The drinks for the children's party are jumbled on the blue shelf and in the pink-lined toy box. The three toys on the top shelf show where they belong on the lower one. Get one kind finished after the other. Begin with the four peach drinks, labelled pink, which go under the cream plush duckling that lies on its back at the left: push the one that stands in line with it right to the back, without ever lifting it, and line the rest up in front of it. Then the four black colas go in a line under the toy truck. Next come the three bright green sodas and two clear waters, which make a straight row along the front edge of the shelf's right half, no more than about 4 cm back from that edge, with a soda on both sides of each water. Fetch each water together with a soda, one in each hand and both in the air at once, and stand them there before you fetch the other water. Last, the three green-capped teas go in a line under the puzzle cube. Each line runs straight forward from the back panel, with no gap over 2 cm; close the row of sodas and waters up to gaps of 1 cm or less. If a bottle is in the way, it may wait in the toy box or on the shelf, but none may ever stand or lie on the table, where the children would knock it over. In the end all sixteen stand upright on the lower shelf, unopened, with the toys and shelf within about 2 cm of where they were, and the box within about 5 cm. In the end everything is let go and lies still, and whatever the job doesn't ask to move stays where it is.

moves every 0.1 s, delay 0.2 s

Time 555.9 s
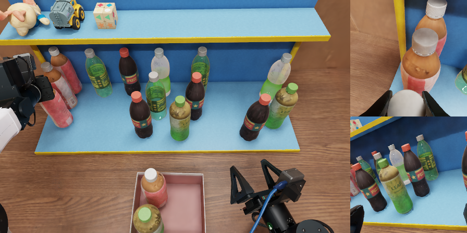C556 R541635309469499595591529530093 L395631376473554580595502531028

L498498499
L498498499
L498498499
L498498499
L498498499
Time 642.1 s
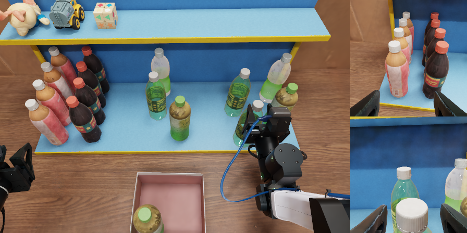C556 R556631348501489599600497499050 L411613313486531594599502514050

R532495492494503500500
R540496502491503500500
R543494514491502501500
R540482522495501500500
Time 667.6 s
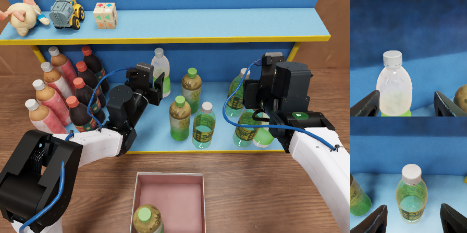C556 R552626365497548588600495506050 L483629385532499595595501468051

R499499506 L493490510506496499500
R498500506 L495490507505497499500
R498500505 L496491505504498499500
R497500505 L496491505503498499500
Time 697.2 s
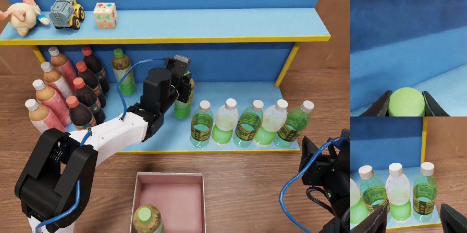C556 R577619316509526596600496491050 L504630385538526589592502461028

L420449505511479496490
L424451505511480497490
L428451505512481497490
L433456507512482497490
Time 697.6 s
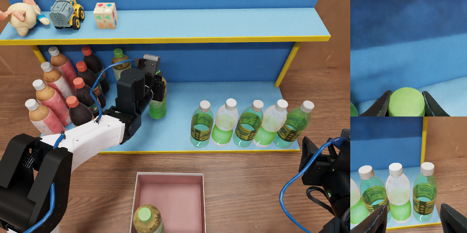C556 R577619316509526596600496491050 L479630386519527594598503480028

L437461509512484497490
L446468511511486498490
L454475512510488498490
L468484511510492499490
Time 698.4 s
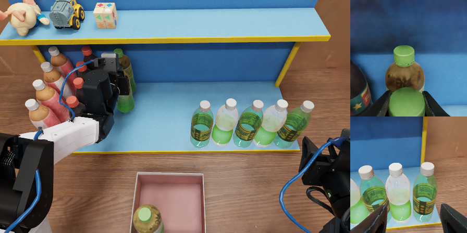C556 R577619316509526596600496491050 L452630392498519598600502502028

L494498502503499500490
L494498502
L494498502
L494498502
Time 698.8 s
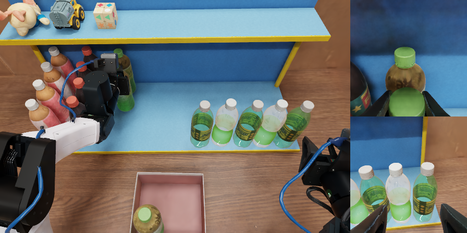C556 R577619316509526596600496491050 L452630392497518598600502502028

L494498502
L495498502
L496498501
L498498501
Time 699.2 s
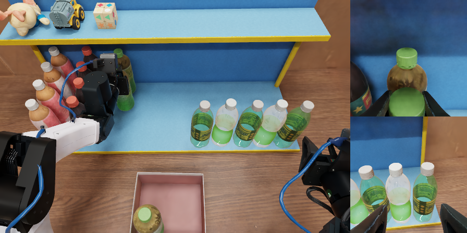C556 R577619316509526596600496491050 L451630392497517599600502503028

L499498500
L499498500
L499498500
L499498500
L499498500
L500498500
hold
L500498500
L500498500
hold
R496501499499498500500 L500498500500499500523
R492501498499496500500 L500498500500499500523
R481503496497491500500 L501498495500500500519
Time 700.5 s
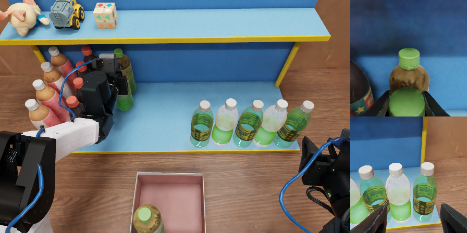C556 R577619316509526596600496491050 L451630392497516599600502503031

R471503495496487499500 L502500490
R455502494496479498500 L504497477
R445502492496474498500 L505492465
R436503489495469497500 L503479451500500498500
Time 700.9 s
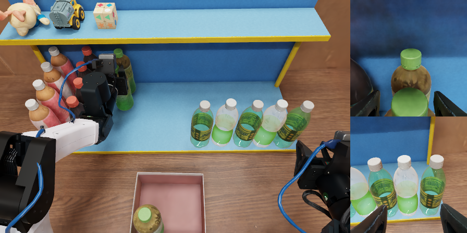C556 R570621314500532595600498501050 L450632390496517598600503504050

R430504487494466496500 L501471442500499498500
R427504484495465495500 L495472434498498498500
R428504482495466495500 L488477431496497498500
R431507477496468495500 L476483431495496497500
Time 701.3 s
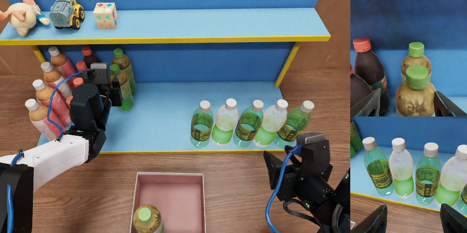C556 R547623309468540586593498536050 L448623373494517598600504506050

R434509474496471495500 L470487433495496497500
R438512467496474495500 L462491433495497496500
R441513463496477495500 L456495432495498496500
R448514460496482497500 L458497433495501496500
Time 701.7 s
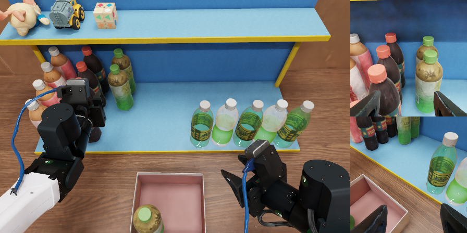C556 R522625299438544565571495570050 L437617349487523597599505512050

R455514460497486498500 L464498437496504496500
R464515465497490499500 L474501446496506497500
R471521470497493498500 L482504454496508497500
R478523478497496497500 L492506465495510497500
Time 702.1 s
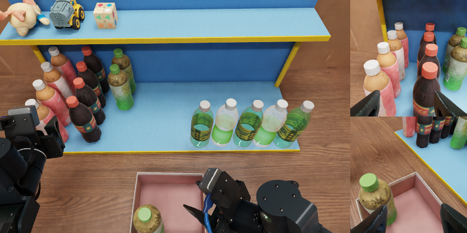C556 R502624281422544544547494588050 L416612326478526594598504522050

R482523482497498496500 L497506472496511497500
R489522490497500495500 L505504482497512497500
R493522494497501495500 L509499489500511497500
R498520499497502496500 L514497495501510497500
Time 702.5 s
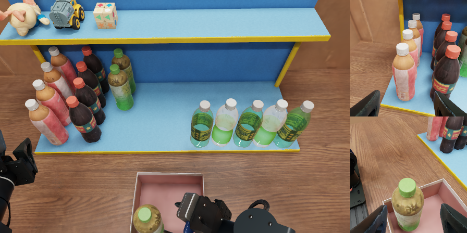C556 R495625273418543537539495592050 L408614314478531593597504522050

R500519500497502496500 L514496498501508498500
R501519501498501496500 L513498500500507497500
R501518500498501496500 L510499500500505497500
R501519500498501496500 L509499500500505497500
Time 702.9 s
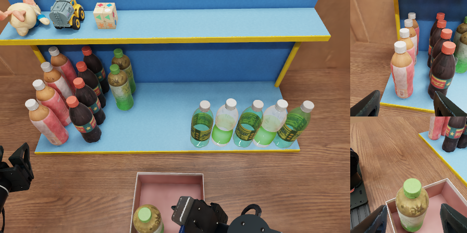C556 R494625273418544538540496592050 L410614313482530594598504517050

R501518500498501496500 L508499500499504497500
R500514499498500497500 L506498500500503498500
R500508499 L504496500
R500504499 L502496500
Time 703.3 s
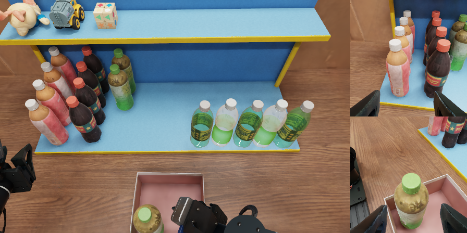C556 R494629273420546538540496591050 L411614313486531594599503514050

L501496500
L501497500
hold
hold
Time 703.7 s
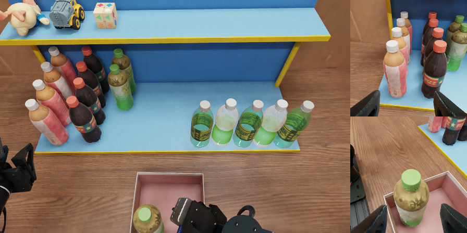C556 R494630273420547537540496591050 L412613313487530594599502513050

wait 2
R495503501
R490506504
R480514508
R472521512
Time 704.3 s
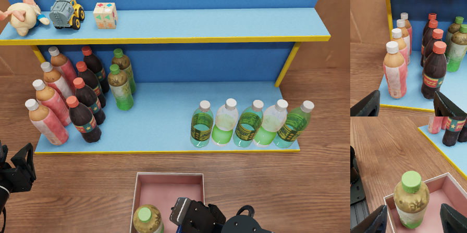C556 R493630273419546538540496591050 L412613313487530595599502513050

R471525513
R473526512499500497500
R481518508
R487512506
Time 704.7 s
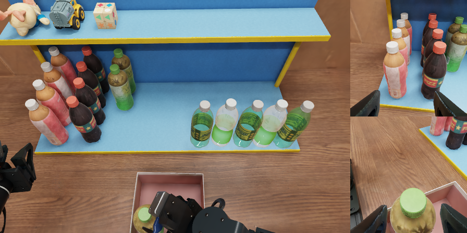C556 R482637278420546537540496592050 L412613313487530595599502513050

R495503503
R498500502
R500498501
R500498501
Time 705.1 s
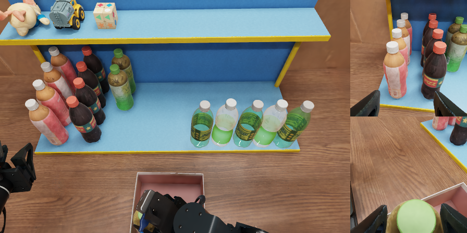C556 R479641279421549536540496592050 L412613313487530595599502513050

R500498501
R500498501
R500498501
R500498501
R500498501
R500498501
R500498501
R500498501
R500498501
R500498501500500500460
R500498501500500500460
R500498500500500500471
R500498500500500500471
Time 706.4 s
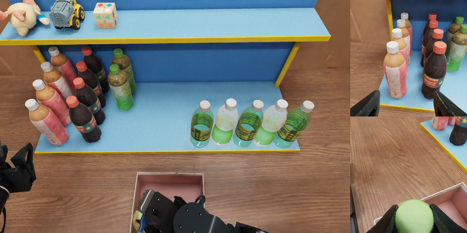C556 R479641279421549537540496592029 L412613313487530595599502513050

R500498500500500500471
hold
R499488501
R499477500
R500473503501501501490
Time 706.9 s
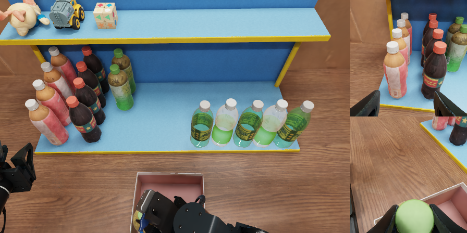C556 R479641279421550536540496592029 L412613313487530595599502513050

R500469506502502504490
R502457512503502506490
R505446516504503508490
R506429526505504510490
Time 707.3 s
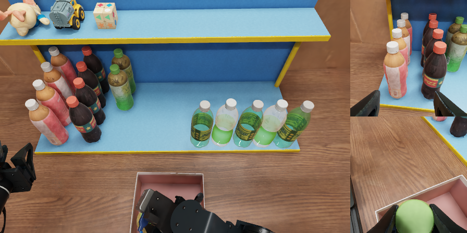C556 R482641279426557535540496591029 L412613313487530595599502513050

R505414533507504512490
R497405540508504513490
R489407543508504511490
R481422546506503508490
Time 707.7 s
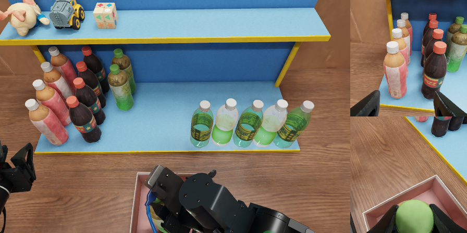C556 R486623292430556544551497586029 L412613313487530595599502513050

R477432549506503507490
R472446556506504507490
R470455561506504507490
R470468565506505507490
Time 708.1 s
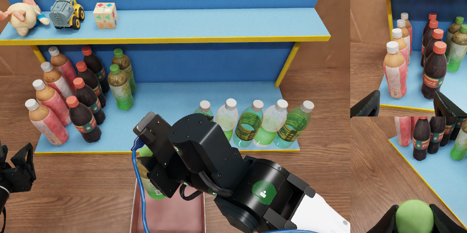C556 R480611307433556548557497582029 L412613313487530595599502513050

R469476567507505507490
R469485564507506507490
R469490563508506507490
R470495562508507507490
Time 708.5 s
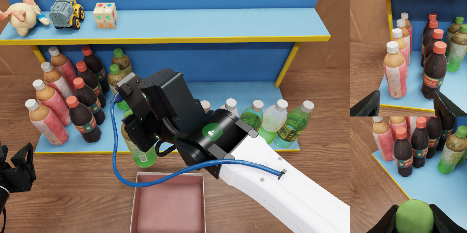C556 R469613329437557553563497578029 L412613313487530595599502513050

R471498563507508507490
R473499563507509507490
R473498563508510507490
R476493559508509507490
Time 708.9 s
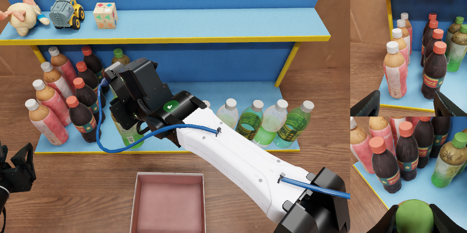C556 R458625348441557556567496574029 L412613313487530595599502513050

R478489555508509507490
R483484546508507508490
R487482539509506508490
R492483527509505508490
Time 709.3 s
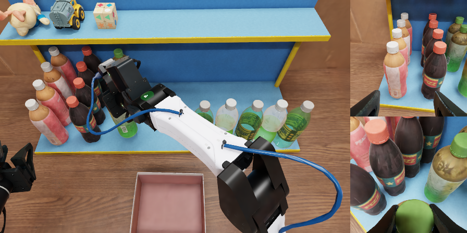C556 R450637364446558561572495569029 L412613313487530595599502513050

R495488520508504508490
R498491513506503506490
R501495510504502505490
R503495507503502503490
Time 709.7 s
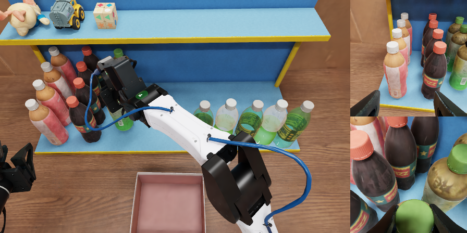C556 R447639370445553565574495567029 L412613313487530595599502513050

R503495506502502503490
R503494506502502502490
R503494506502502502490
R503494506502501502490
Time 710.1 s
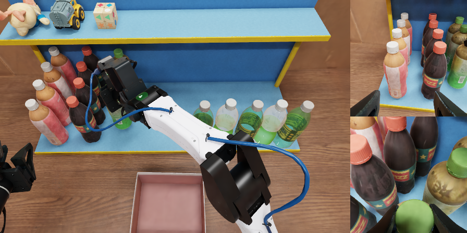C556 R447639370444552565574495567029 L412613313487530595599502513050

R503494506502501502490
R502495505502501502490
R502495504
R500495501
R499495500
R499495500
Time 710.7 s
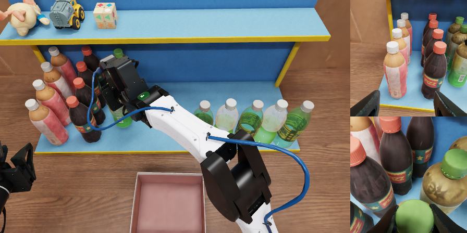C556 R448639371445551566575496566029 L412613313487530595599502513050

R499495500
R499495499
R499495500
R499496499
R499496499
R499496499
R499496499
R499496499
R499496499
R500496499
R500497500
R500497500
R499497499
R500497499500500501522
R500497500500500501522
R500498500500500500518
R502507497498500498500
R501512498497500498500
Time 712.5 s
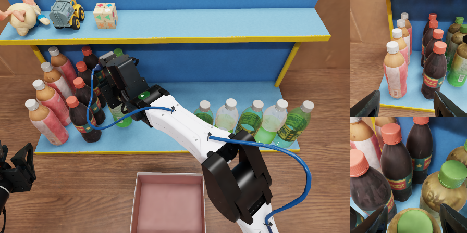C556 R448634372443546568575496566050 L412613313487530595599502513050

R501512499497500498500
R504511495497500498500
R506508492
R515501482
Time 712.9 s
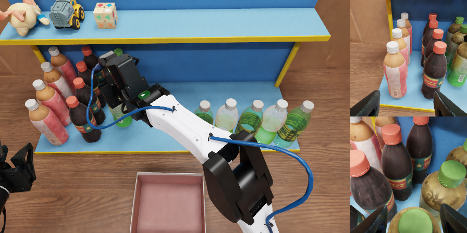C556 R448635372444547568575496566050 L412613313487530595599502513050

R523492474
R537483468501503500500
R548480466502506502500
R565487465502511502500
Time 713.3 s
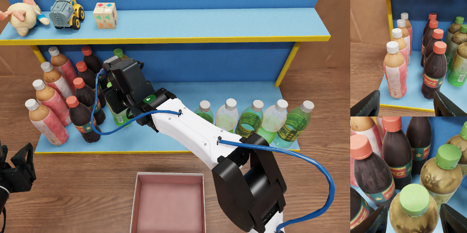C556 R454633364444549567575496566050 L412613313487530595599502513050

R577495467502515501500
R584502468501518500500
R585503469502519500500
R584503470502519500511
